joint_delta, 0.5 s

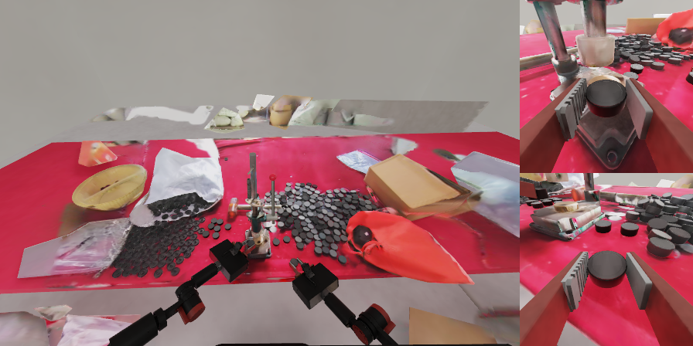R joints 99 -73 -127 -72 20 1 0, 466 -145 31, 82 46 -34, 49 -87 0, 33. L joints -88 -89 134 -72 8 -6 -7, 533 48 68, 68 -69 -24, -71 -70 0, 33. Torso joints 617. Base. Camera 104 -2 783, 80 0 -60, 0 -100 -1

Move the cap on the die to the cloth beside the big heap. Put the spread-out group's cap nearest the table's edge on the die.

R500500499501500498500489 L487489500527499497500494
